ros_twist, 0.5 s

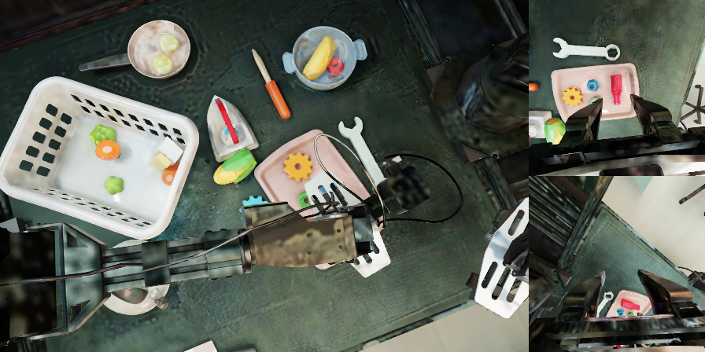R -229 -290 116, -12 -13 -98, -62 79 -3, 62. L -105 -131 79, 7 -32 -95, -98 -20 0, 51. Camera -107 6 701, 17 -6 -98, -35 -94 0

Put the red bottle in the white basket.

right_twist: {linear: {x: 0.000, y: 0.000, z: 0.000}, angular: {x: 0.00, y: 0.00, z: 0.00}}
right_gripper: {position: 0.063}
left_twist: {linear: {x: -0.001, y: -0.011, z: -0.070}, angular: {x: 0.00, y: 0.00, z: 0.00}}
left_gripper: {position: 0.051}
